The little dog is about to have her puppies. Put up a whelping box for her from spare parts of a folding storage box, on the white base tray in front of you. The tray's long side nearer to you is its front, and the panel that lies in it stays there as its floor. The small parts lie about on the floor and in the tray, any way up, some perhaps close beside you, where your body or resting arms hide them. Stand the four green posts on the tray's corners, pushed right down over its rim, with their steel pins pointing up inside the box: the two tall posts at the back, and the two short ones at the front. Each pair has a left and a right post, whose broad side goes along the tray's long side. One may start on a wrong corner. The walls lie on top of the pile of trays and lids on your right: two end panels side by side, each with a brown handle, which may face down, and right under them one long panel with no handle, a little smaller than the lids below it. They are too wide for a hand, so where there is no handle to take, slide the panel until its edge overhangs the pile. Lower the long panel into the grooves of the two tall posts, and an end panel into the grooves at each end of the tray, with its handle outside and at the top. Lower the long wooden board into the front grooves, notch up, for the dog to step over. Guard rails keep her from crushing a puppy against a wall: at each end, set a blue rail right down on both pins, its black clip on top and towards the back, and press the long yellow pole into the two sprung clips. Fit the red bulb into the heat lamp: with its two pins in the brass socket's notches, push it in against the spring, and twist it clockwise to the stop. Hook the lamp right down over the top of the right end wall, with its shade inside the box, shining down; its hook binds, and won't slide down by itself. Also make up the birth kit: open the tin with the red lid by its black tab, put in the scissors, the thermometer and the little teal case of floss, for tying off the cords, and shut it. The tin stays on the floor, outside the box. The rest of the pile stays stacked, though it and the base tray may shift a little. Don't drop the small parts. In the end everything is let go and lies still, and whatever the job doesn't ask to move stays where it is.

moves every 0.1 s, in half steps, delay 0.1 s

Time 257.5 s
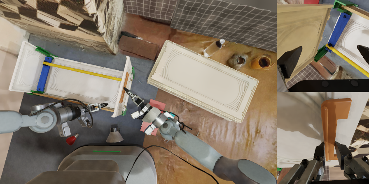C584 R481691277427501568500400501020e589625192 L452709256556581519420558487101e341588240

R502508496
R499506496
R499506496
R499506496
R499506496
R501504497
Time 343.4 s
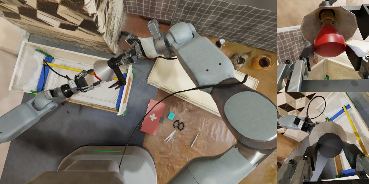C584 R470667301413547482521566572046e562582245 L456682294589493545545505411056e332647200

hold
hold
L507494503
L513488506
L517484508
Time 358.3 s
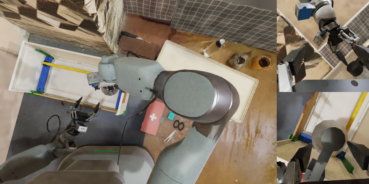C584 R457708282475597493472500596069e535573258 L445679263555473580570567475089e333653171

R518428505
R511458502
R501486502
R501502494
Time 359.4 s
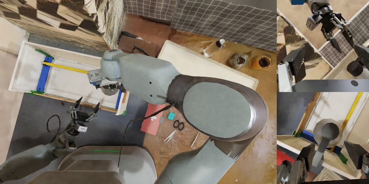C584 R463697282472596494469497595049e543566252 L445679263555473580570567475089e333653171

R542510477506492508461
R539510472507492507473
R548510468512490511488
R563516453511492512500
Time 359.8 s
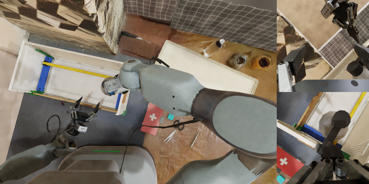C584 R473700277466594499462488592000e555567245 L445679263555473580570567475089e333653171

R537510466506494508500
R535510469506496508500
R547512473514496510500
R562522459512498511500
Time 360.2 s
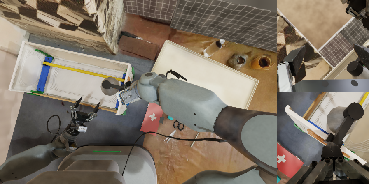C584 R482702271460591504459478589000e566568235 L445679263555473580570567475089e333653171

R535512467507498507500
R537514473509500506500
R548516475516500509500
R561526462514504510500
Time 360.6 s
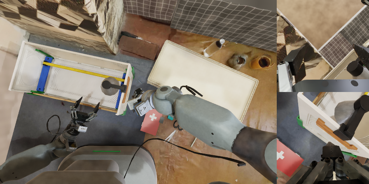C584 R492706266455588511459468585000e577572223 L445679263555473580570567475089e333653171

R535514474508502509500e542530433
R534516475508502509500e539536426
R545520474517502511500
R555530461517504511500
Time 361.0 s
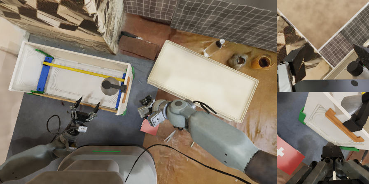C584 R502709260449584520461457582000e587579207 L445679263555473580570567475089e333653171

R533518473510502508500
R532524479512500507500
R542532477519498507500
R553546460516500509500
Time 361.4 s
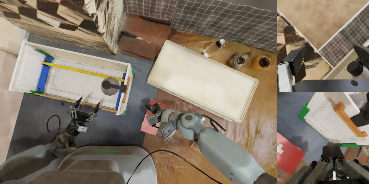C584 R509714255444578529464446576000e592586192 L445679263555473580570567475089e333653171

R535530474508498504500
R538538477508498502500
R538542477518494502500
R549560462516494502500
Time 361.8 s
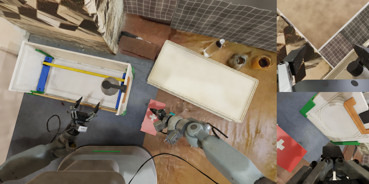C584 R516721250440572535464437568000e593589188 L445679263555473580570567475089e333653171

R533538478508496502500
R537542483509496499500
R537548483516490499500
R547560476516492499500
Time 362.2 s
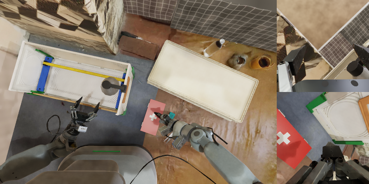C584 R522730244437568538460430560000e594598180 L445679263555473580570567475089e333653171

R535538491512496499500
R535538491512496499500
R536548486514490500500
R545564474513488498500
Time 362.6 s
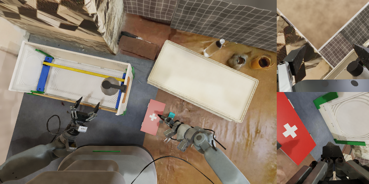C584 R528739241435564541457424549000e592610170 L445679263555473580570567475089e333653171

R535542488509494499500
R534540487509494499500
R534548479513486501500
R542562469510484501500
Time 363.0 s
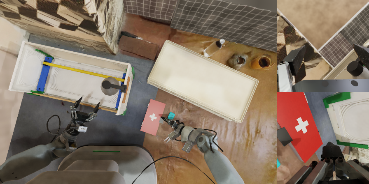C584 R534747237431560540453420538000e589622164 L445679263555473580570567475089e333653171

R535542484506492498500
R536540486504492499500
R535548477507486500500
R542558472504486499500
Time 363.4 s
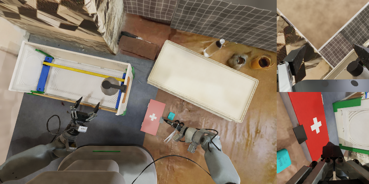C584 R540756232427557537450418528000e585633163 L445679263555473580570567475089e333653171

R534542482502492499500
R530536492501494497500
R522534490501490497500e490528531
R520532494501492497500e489526534
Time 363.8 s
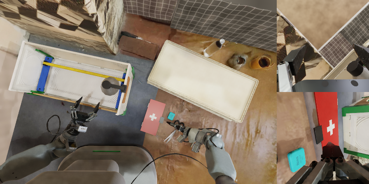C584 R545765228424557532448418522000e581642167 L445679263555473580570567475089e333653171

R520526494501494497500
R514522493499494498500
R511518495
R511514498500496500500
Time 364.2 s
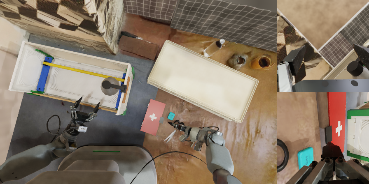C584 R548769227423558528446418520000e579646172 L445679263555473580570567475089e333653171

R508514494
R509516496499498498500
R508514494499496498500
R506508498
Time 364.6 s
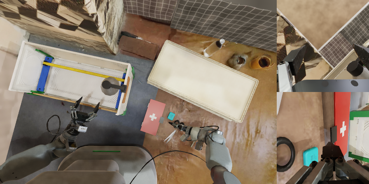C584 R550772226423558526445419518000e577649174 L445679263555473580570567475089e333653171

R504504499
hold
hold
hold
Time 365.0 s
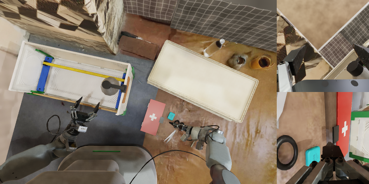C584 R551773226423558526444419518000e577650175 L445679263555473580570567475089e333653171

hold
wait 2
R476518507
R452534515
R450532515499500503500
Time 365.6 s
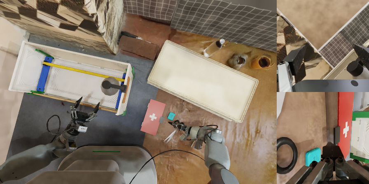C584 R548775227423558525444419518000e575652176 L445679263555473580570567475089e333653171

R463526513
R469528511
R477484508
R488436503
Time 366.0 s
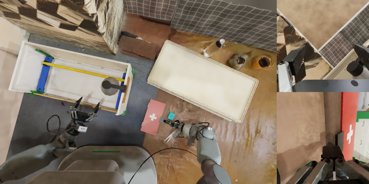C584 R539780229422558525445418518000e573655177 L445679263555473580570567475089e333653171

R487406506
R465400509
R444404513e548412489
R436410516e542416501
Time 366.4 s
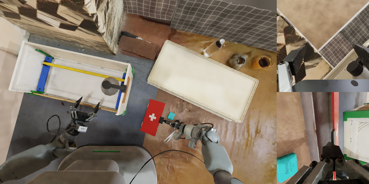C584 R537764231424559526444419519000e582640170 L445679263555473580570567475089e333653171

R422422513
R413432515
R415446521
R422460521
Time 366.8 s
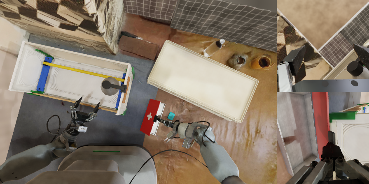C584 R524750235423559526445419519000e588628170 L445679263555473580570567475089e333653171

R437472518
R437482521
R432490524
R449488517
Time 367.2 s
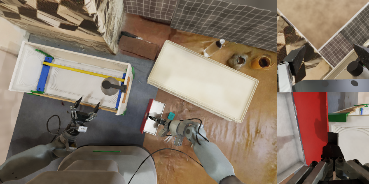C584 R511747239423559525444419519000e588628170 L445679263555473580570567475089e333653171

R461492514
R460502515
R484486506
R519476492e516464513
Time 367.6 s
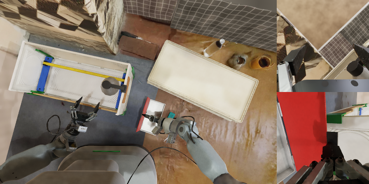C584 R503746241422558525445418518000e587631170 L445679263555473580570567475089e333653171

R537480490e519454514
R516488492
R512488492
R515488490
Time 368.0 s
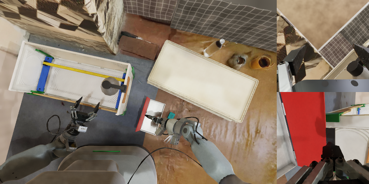C584 R508742240422558526445418518000e589626172 L445679263555473580570567475089e333653171

R517490493
R514490496
R512490497
R512490497
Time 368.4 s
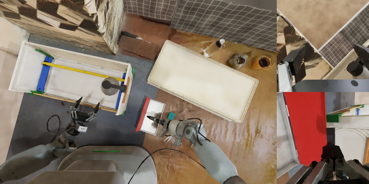C584 R511741239422558525445418518000e590622172 L445679263555473580570567475089e333653171

R511488498
R509490499
R504494499
R500496500
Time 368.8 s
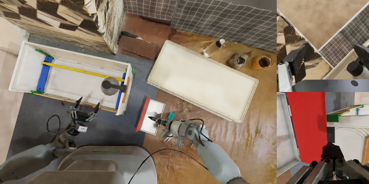C584 R513740238422558525445418518000e591620173 L445679263555473580570567475089e333653171

hold
hold
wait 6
R525514488491502489532
R551528476484504480532
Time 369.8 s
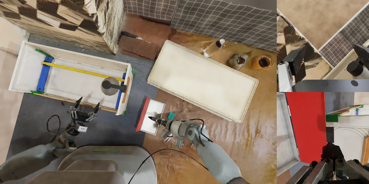C584 R514740238423559525444419520004e591619173 L445679263555473580570567475089e333653171

R544522476486502483525
R540522473485502481507
R549528469480504477500
R541522475484502484500
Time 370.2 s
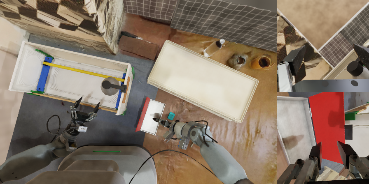C584 R525745233434573520434432530031e592613175 L445679263555473580570567475089e333653171

R541524475486502483500
R552530470482504476500
R540522473483502482500
R537522473484502484500
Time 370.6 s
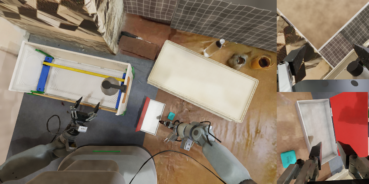C584 R535750228446583512426446539031e593610176 L445679263555473580570567475089e333653171

R553530472483504478500
R542522477486504483500
R542522477484504484500
R554530469480504477500
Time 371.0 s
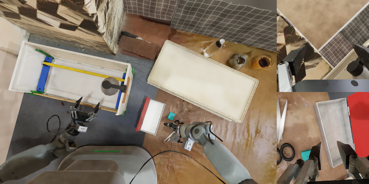C584 R544755223458591504421461547031e593610176 L445679263555473580570567475089e333653171

R543526478486502483500
R539524479487502484500
R548526475484504480500
R542524477485504481500
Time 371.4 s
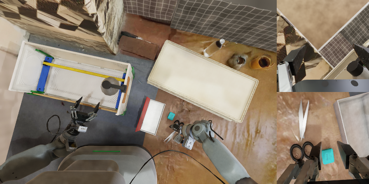C584 R554760218471596494417479552031e592613176 L445679263555473580570567475089e333653171

R521514488492502491500
R519512489494502494500
R524514486492502491500
R523514484492502491500
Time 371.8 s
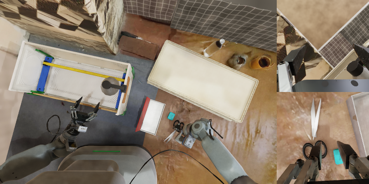C584 R560763215479597488417489554031e592616175 L445679263555473580570567475089e333653171

R515512490494502494500
R515510490494502494500
R512510492494502494500e501504512
R512508492497500495500e499502513
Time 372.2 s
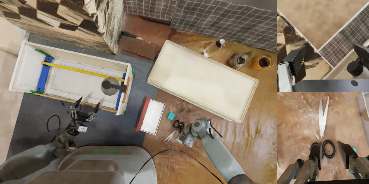C584 R563765213483597484417495556031e591618175 L445679263555473580570567475089e333653171

R516508492496500493500
R518508491496500493500
R505506497
R502502496
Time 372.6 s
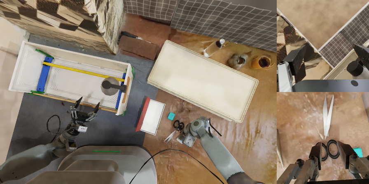C584 R565766212487597481417500556031e591619177 L445679263555473580570567475089e333653171

hold
hold
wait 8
R497530495
R494552492500502500500
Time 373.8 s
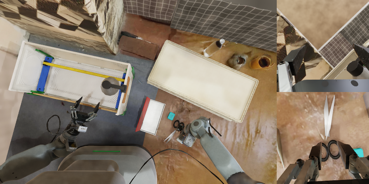C584 R566767212488597481417500556031e591620177 L445679263555473580570567475089e333653171

R492544488
R500534493
R499532496502502499500
R493530493
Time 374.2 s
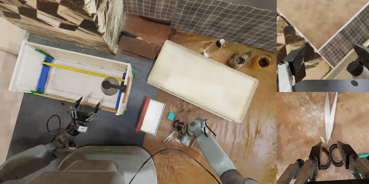C584 R565776210488598481418500557031e588628176 L445679263555473580570567475089e333653171

R496524493
R498514497
R500512500e501502512
R498514501e500502514
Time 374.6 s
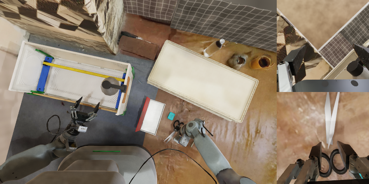C584 R564780209488598482418500557031e587632175 L445679263555473580570567475089e333653171

R498514497
R498514497
R496512498
R497510499
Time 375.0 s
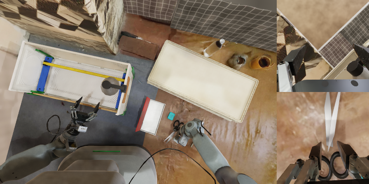C584 R564783209488598482418501557031e587633177 L445679263555473580570567475089e333653171

R498504501501502502469
R498502501501502502469
R500500500500500500480
R500500500500500500488
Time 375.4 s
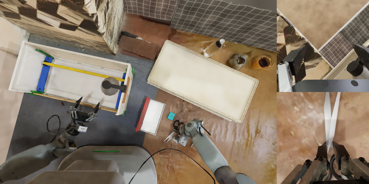C584 R563784209487598482418500558014e587633177 L445679263555473580570567475089e333653171

R500500500500500500488
R500500500500500500488
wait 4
R500464500
R500430500
R477430520500496500490
R448448534499492503490
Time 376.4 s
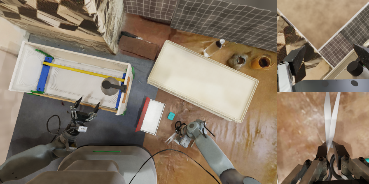C584 R564776208489598481418502558014e589628177 L445679263555473580570567475089e333653171

R430472547501490504490
R437486549501490502490
R433492547501492504490
R436492548501492504490
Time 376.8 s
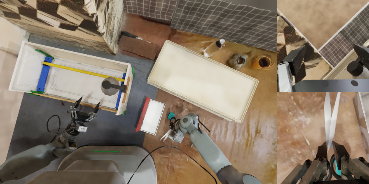C584 R553771216489597479415502553014e588630179 L445679263555473580570567475089e333653171

R438492551501492502490
R436492548499492503490
R435492546499490503490
R439492546499490503490e481532537
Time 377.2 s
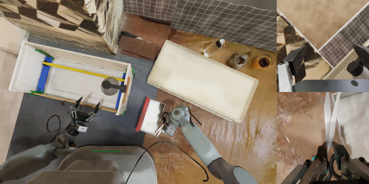C584 R541770225490597478412501548014e584638183 L445679263555473580570567475089e333653171

R443494541499492503490e482526538
R467496527
R473498518500496500490
R475498517
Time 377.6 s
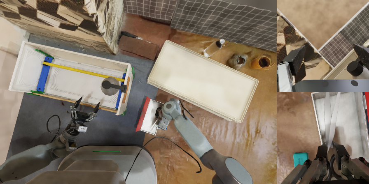C584 R532769232490597477410501543014e581643189 L445679263555473580570567475089e333653171

R468496521499496503490
R478498517e493504526
R484498513e496498527
R488498511500496500490
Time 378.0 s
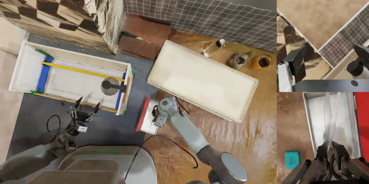C584 R527769235490597477409500541014e579646192 L445679263555473580570567475089e333653171

R488498511
R485500510
R487500509
R488498508
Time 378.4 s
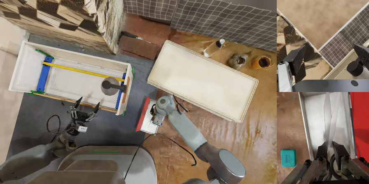C584 R525769237490597477408500540014e578646195 L445679263555473580570567475089e333653171

R493498504e501494516
Re503492515
hold
hold
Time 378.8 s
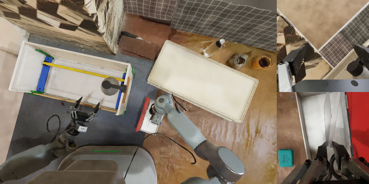C584 R524769238490597476408500540014e577646196 L445679263555473580570567475089e333653171

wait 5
R500520500505498497490
R500538500511496495490
R494544492505498497490
R496538491502500499490
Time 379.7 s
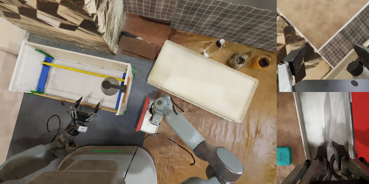C584 R524773239493598481408500539014e577648196 L445679263555473580570567475089e333653171

R499532498
R501518494
R498516497
R498516497e496500515
